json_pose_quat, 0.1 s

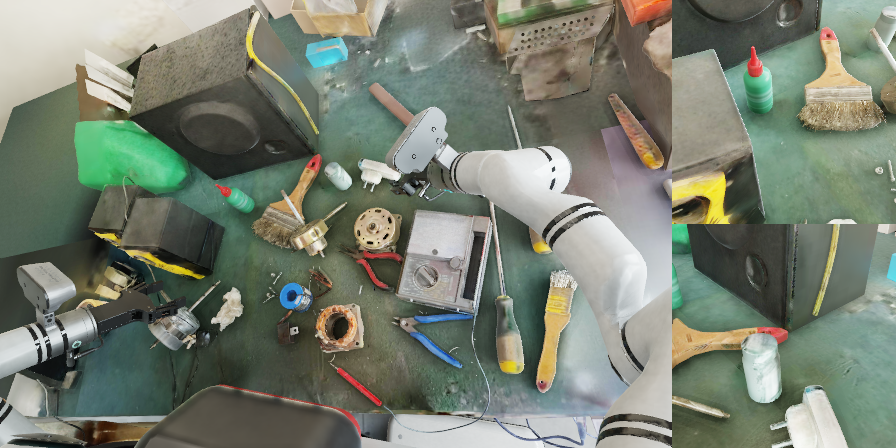R 509 27 51, 39 66 -64, 87 -50 1, 53. L 235 419 147, 53 -21 -82, -37 -93 0, 64. Camera 145 -199 731, 32 43 -84, 15 -90 -40
{"right": {"position": [0.509, 0.027, 0.051], "rotation": [0.208, -0.785, -0.454, -0.367], "gripper": 0.053}, "left": {"position": [0.235, 0.419, 0.147], "rotation": [0.055, 0.938, -0.180, 0.293], "gripper": 0.064}}

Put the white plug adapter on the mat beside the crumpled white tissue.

{"right": {"position": [0.512, 0.040, 0.040], "rotation": [0.212, -0.785, -0.453, -0.366], "gripper": 0.054}}
